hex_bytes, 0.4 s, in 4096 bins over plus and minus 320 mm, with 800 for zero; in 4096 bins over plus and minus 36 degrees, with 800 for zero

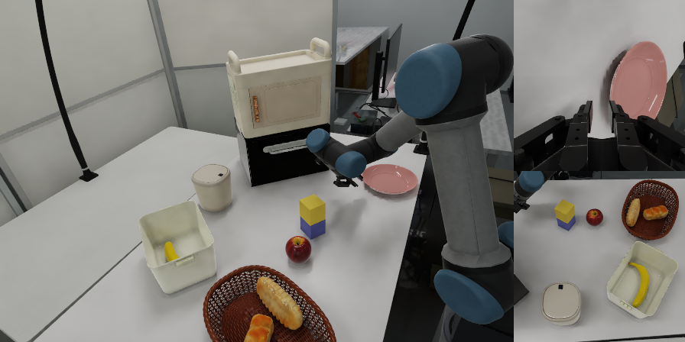R 299 684 969, 55 78 29, 70 -62 34, 20. Camera 758, -5 53 85, 100 10 0

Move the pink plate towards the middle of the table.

7EE81C8407998047F4C2D
